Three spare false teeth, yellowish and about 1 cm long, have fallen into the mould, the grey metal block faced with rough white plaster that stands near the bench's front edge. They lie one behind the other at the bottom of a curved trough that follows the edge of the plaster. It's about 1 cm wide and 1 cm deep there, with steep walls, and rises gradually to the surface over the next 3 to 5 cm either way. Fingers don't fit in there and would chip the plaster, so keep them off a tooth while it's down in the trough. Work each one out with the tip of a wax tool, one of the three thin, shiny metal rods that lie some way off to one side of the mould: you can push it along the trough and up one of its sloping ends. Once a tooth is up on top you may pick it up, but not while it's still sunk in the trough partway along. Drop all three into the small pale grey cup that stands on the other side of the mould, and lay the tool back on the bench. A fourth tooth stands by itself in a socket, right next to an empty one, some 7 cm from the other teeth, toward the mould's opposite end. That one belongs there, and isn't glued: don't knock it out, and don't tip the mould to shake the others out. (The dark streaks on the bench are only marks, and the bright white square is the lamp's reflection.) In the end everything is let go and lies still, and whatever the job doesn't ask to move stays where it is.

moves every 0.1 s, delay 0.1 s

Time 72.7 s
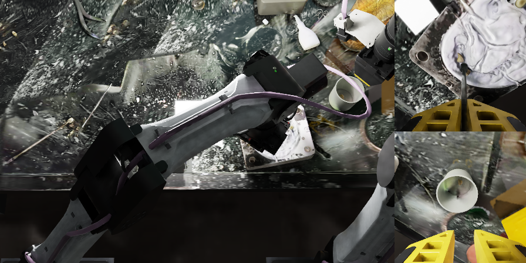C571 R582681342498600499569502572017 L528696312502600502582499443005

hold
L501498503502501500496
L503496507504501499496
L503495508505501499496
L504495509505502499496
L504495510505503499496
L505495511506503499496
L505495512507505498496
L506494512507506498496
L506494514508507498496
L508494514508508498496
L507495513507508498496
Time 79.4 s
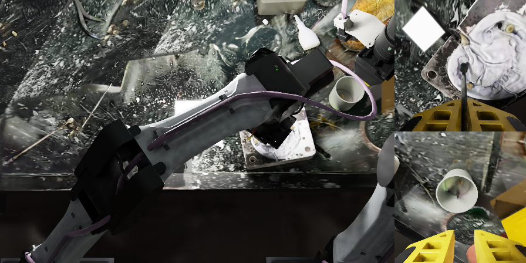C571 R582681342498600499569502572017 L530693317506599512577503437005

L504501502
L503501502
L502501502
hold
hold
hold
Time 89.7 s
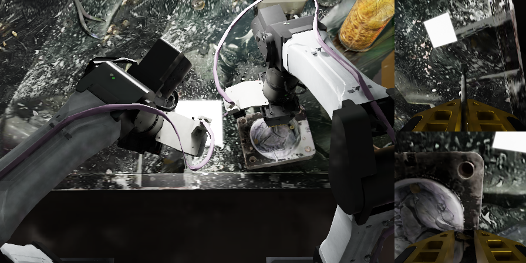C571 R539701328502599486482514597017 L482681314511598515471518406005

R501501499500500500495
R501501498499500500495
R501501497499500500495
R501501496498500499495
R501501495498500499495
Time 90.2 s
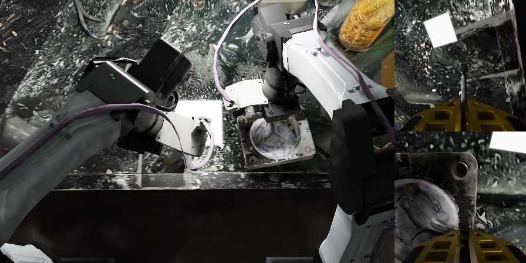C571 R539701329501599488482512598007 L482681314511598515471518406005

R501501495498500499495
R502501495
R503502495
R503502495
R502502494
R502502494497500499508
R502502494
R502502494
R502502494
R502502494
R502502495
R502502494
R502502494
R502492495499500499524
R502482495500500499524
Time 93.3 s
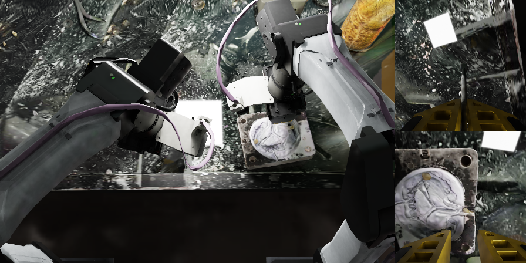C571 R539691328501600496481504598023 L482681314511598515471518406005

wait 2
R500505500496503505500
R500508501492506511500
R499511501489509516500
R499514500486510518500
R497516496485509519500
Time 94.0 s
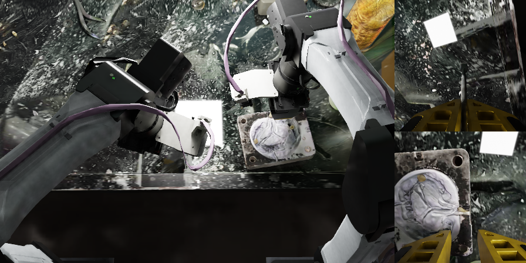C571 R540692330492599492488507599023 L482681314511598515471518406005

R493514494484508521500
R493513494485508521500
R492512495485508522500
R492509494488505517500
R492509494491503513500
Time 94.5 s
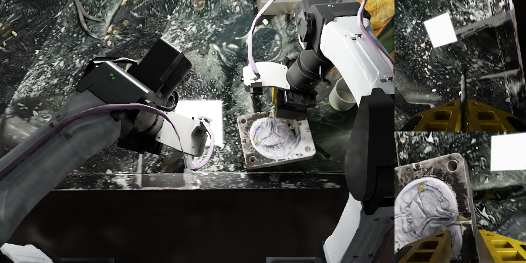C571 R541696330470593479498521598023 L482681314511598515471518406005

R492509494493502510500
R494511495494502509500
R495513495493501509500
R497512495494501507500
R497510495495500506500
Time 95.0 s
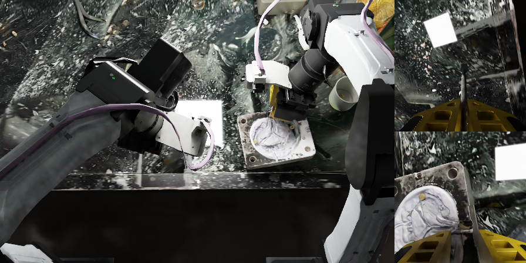C571 R540698330462589476500526597023 L482681314511598515471518406005

R497507495496500504500
R497506496497500504500
R497507495497500504500
R497507495496500504500
R498507495497500503500
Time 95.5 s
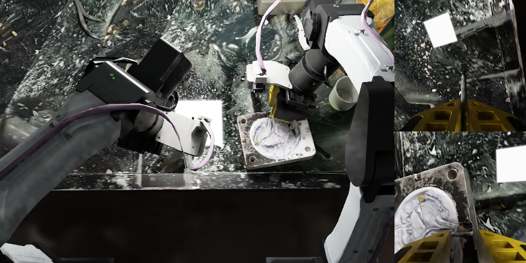C571 R540698330460588475499527596023 L482681314511598515471518406005

R499506496497500502500
R500503496
hold
hold
hold
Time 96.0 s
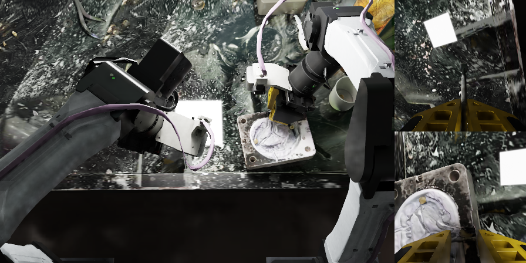C571 R540700329458587473499529596023 L482681314511598515471518406005

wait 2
R500503500
R499505500
R499506500
R500507500
R500506500
R500506500
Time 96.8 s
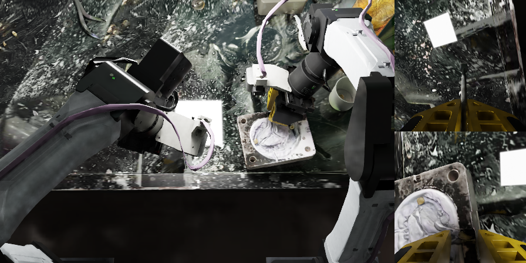C571 R539701329457586473499529596024 L482681314511598515471518406005

R500505500
R500505500
R500506500
R500505500
R500505500
R501505500
R501505500
R501505500
R501505498
R502505496498500499500
R501506496498500499495
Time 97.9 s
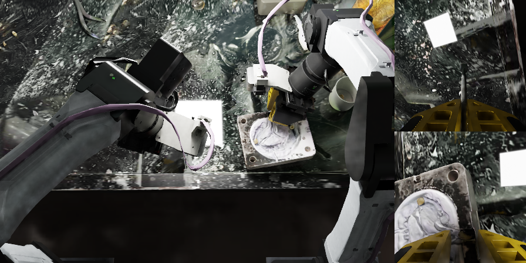C571 R540701329456586473499529596024 L482681314511598515471518406005

R501506496499499498495
R502505496498499498495
R502505494498499497500
R503505494498499497500
R503505494498499497500
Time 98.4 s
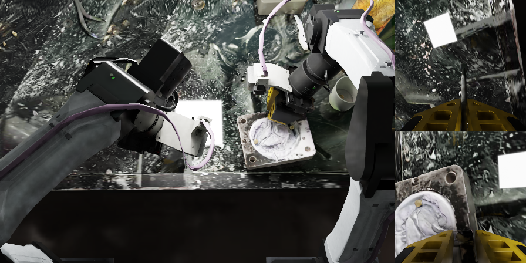C571 R539701329455585475499528596019 L482681314511598515471518406005

R503504494497499496500
R504504494497499496500
R504504493497499496500
R504504493497499496500
R504504494497499496500
R503503494497499497500
R503503494497499497500
R503503494497499497500
R503504495497499497500
R503504496497499497500
R503505497497499497500
R503505498497499497500
R503505498497499497500
R503505497497499497500
R503505497498499497500
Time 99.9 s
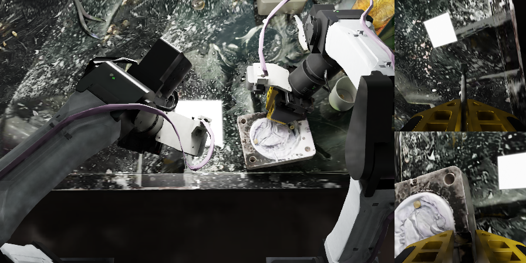C571 R539701330454585475499528596018 L482681314511598515471518406005

R503505497498499497500
R503505497498499497500
R503505497498499497500
R503505497498499497500
R503505497498499497500
R503505497498499497495
R503505497498499497495
R503505498498499497500
R504504497498499497500
R504504497498499497500
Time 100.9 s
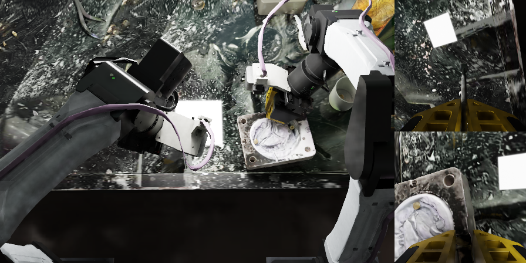C571 R538702330454585474499528596015 L482681314511598515471518406005

R504504497498499497500
R504504497498499497500
R504504497498499497500
R504504497498499497500
R504504497498499497500
R504504497498499497500
R504504497498499497500
R504504497498499497500
R504504497498499497500
R504502497498499497500
R504501497498499497500
R506501497494498495508
R508501497489497494508
R508501496490498494505
R508502494493498495500
R508502494497498496500
R508501494497498496500
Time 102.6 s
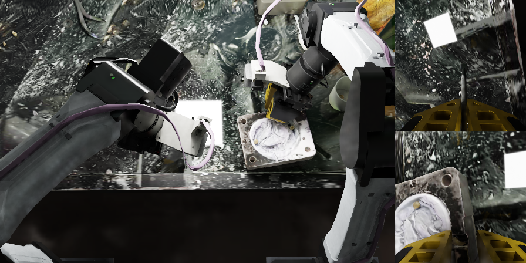C571 R539702330455584468499535594022 L482681314511598515471518406005

R508501494497498496500
R508501494497498496500
R508501494497498496500
R508501494497498496500
R508501494497498496500
R507501494497498496500
R506499496497498496500
R505497497497498496500
R507496496497498496500
R509496494497498496500
R509497494498499496500
R508497494498499496500
R507497494498498496500
R507497494498498496500
R508497494498498496500
R508497494498498496500
R507497495498498496500
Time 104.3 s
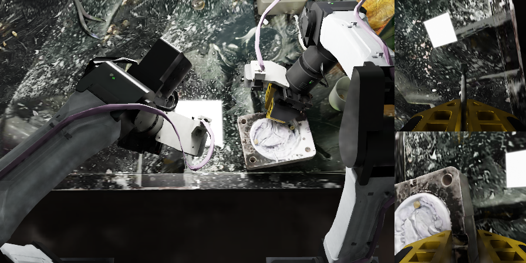C571 R539702330456584467498536593022 L482681314511598515471518406005

R506497496499499497500
R505498498
R504498499
R504498499
R504498499501500499500
R504499500502501500500
R505500500502501500495
R505500501502501500495
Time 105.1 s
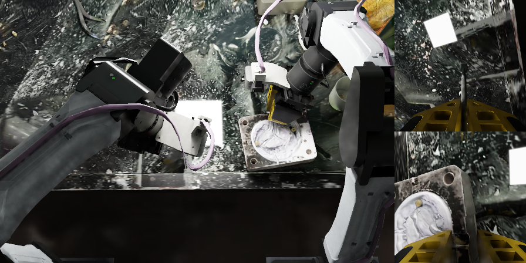C571 R539702329458584466499537593021 L482681314511598515471518406005

R505500502502500500495
R505501503
R505501504503500500500
R504501504
R505501504
R505501504
R505501504
R504501504
R504501504503500499495
R505501504503500499495
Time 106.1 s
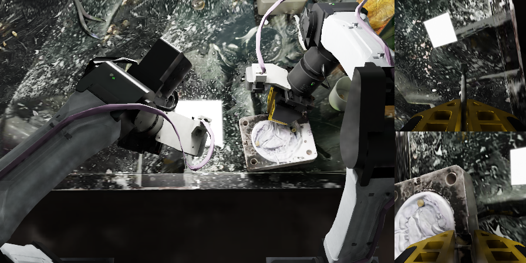C571 R540702328457584465499538593016 L482681314511598515471518406005

R505501503503500499495
R505501503
R505501503
R505501503
R504501503
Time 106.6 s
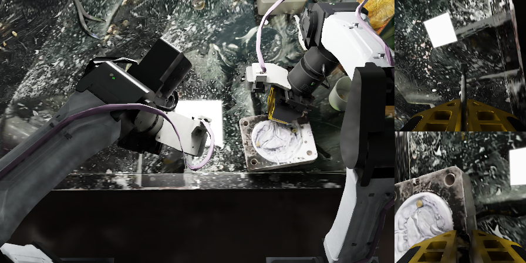C571 R540702329457584466499537593013 L482681314511598515471518406005

R504501503
R504501503
R505501503
R505501503
R504501503
R505501503
R505501503
R504501503
R504501503
R505500503
R504499503
R504499503
R504499503
R504499503
R505499503
R504499503
R504499503
R504499503
R505499503
R505499503
R504499503
R504499503
R504499503
R504499503
R505497505503500499500
R505495508504500499500
R505495508504500499500
R505495508504500499500
R505495508504500499500
R505495508504500499500
R504495508504500499500
R503495507504500500500
R501496507504501501500
R499496507504501501500
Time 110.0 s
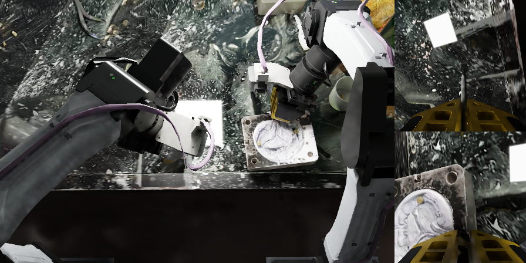C571 R541701329459585466499537593011 L482681314511598515471518406005

R498497507503501501500
R498497506503500501500
R498497506503500501500
R497498504
R497499503
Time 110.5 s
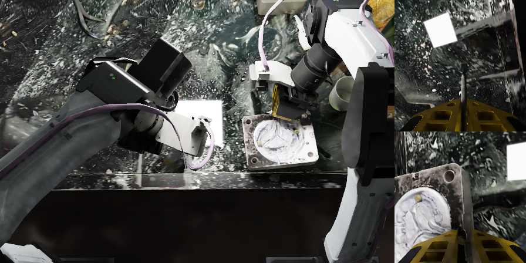C571 R542701330460585467499536593011 L482681314511598515471518406005

R497499502
R497499502
R497499501
R497499500
R498499499
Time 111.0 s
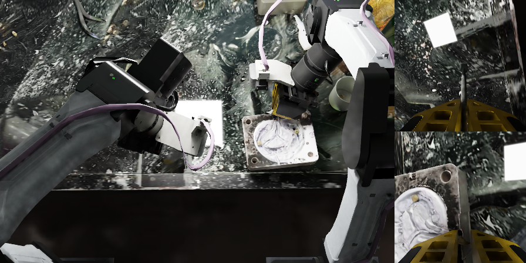C571 R542701331460586468499534594011 L482681314511598515471518406005

R498499499
R498499499
R498499499
R498499499
R498499499
R498499499
R499499499
R500487499
R501474499
R510465501500506497500 L512499500501506503496
R520461500500511493500 L524498501501512505496
R530472499499516489500 L534497502502518507496
R537485499498519485500 L537497501503522509496
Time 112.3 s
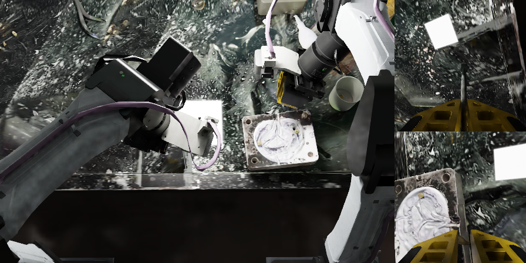C571 R544691334459588476504528596011 L487681315510598515466517408005

R539497500497521484500 L533497499504524511496
R539503502498522483500 L531497499504524512496
R539505504499522482500 L528497499504525512496
R539506505500522481500 L526498500503525512496
R539506505501522481500 L525498500503525513496
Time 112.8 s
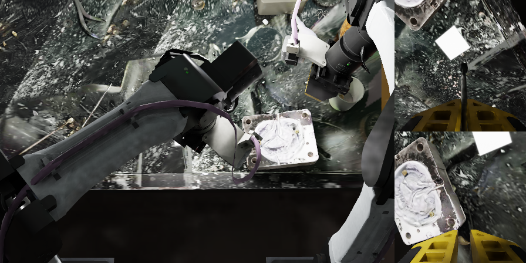C571 R557688336470594486532524592011 L503679316505598518439517423005

R540507506501523481500 L525499500503525513496
R543507506502523481500 L526501499503526514496
R544506508502523481500 L525502498503526514496
R544514507502521483500 L526504499503526514496
R542520507502519485500 L526506500503526514496
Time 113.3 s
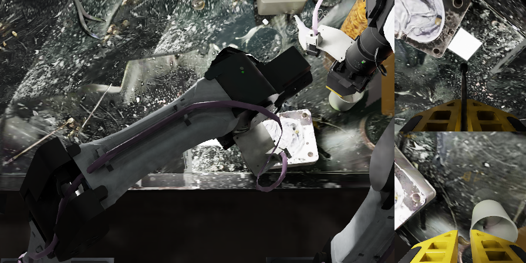C571 R570688340486599496558512581011 L518678318500598522417512445005

R530519505501513489500 L525510501503525514496
R519515503500508492500 L521513501502523513496
R510511502499505494500 L516513501502520512496
R506511499498503496500 L507510500501514510496
R505511498497503497500 L504510500501510508496
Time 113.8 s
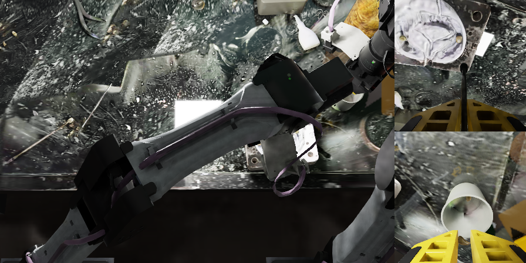C571 R578691342495600500568503573011 L529681319497597525405505468005

R504511497497502497500 L502510500500507507496
R503510498497502498500 L504512500500505506496
R502509498497501499500 L504513500500505505496
R501507499 L503513499500504505496
R500504499 L504511499500504504496
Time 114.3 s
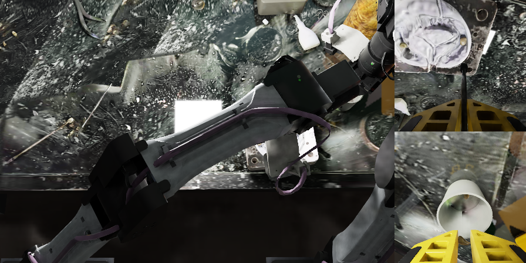C571 R580693342497600499570503572011 L532684320494596526403501475005

L505512500501504504496
L505511500501504504496
L504509499501504503496
L503506499501503503496
L502504499501503502496
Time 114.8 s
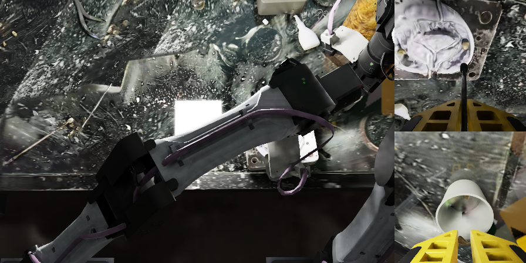C571 R580693341498600498570503571011 L533687321493596526403499477005

L501504499500502503496
L501504498500502503496
L501504498500502503496
L498505497500502503496
L497503498
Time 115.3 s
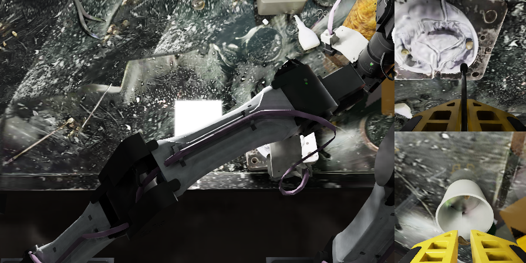C571 R580693341498600498570503571011 L534687321493596527402499478005

L497502499
L497502499
L497502499
L497502499
L498501499
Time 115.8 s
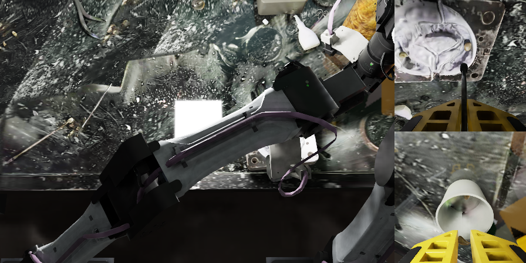C571 R580693341498600498570503571011 L534688321492596527402498480005

hold
hold
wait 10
R499507500 L501503501
R498514500 L501508502500499501496
R498513501501500500508 L502511503
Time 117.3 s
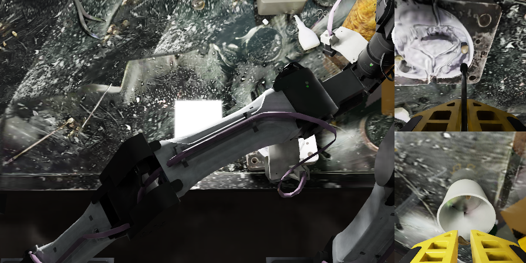C571 R580694341497600498570504571011 L534688320491596527402497480005

R499508505502500500508 L504513504501499502496
R501490508503500499505 L505515504
R503478508503500499500 L505517505
R503477508503500499500 L505513505
R505473507503500499500 L505509504
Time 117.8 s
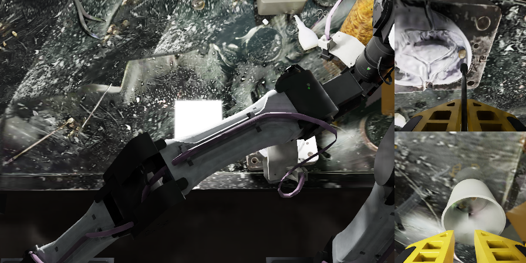C571 R579695340497600496570505572017 L533691321489596526402494480005

R506474503 L505508504501499500496
R506473502 L505508503
R506475503 L504509503
R507478502 L504508503
R507480502 L505507503
